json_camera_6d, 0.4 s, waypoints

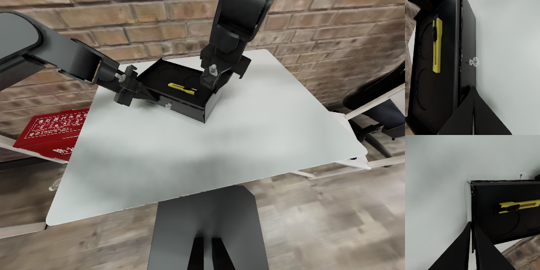R 37 -132 324, -18 44 88, -88 -47 6, 7. L -157 -114 366, 63 25 73, -40 92 3, 0. Base. Camera 299, -1 -50 -87
{"right": {"position": [0.037, -0.132, 0.324], "rotation": [-0.443, 0.763, -0.470, -0.878, -0.475, 0.056], "gripper": 0.007}, "left": {"position": [-0.157, -0.114, 0.366], "rotation": [0.664, 0.310, -0.681, -0.395, 0.918, 0.033], "gripper": 0.000}, "base": [0.000, 0.000, 0.000]}

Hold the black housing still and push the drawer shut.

{"right": {"position": [0.037, -0.131, 0.324], "rotation": [-0.441, 0.767, -0.465, -0.879, -0.474, 0.051], "gripper": 0.000}, "left": {"position": [-0.155, -0.122, 0.361], "rotation": [0.663, 0.307, -0.683, -0.383, 0.923, 0.042], "gripper": 0.000}, "base": [0.000, 0.000, 0.000]}
